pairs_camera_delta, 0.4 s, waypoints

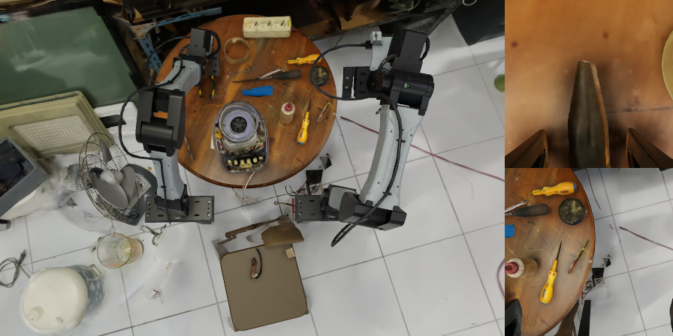R 273 -210 856, -2 -29 96, 100 -2 1, 98. L -150 -342 1175, 2 -31 95, 100 4 -1, 53. Camera 1104, 0 -19 -98

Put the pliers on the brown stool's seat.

R: position x=+0 y=+0 z=+0 | L: position x=+3 y=+1 z=+1 rotation rx=-0.2 ry=+0.1 rz=-0.1 grip=+1
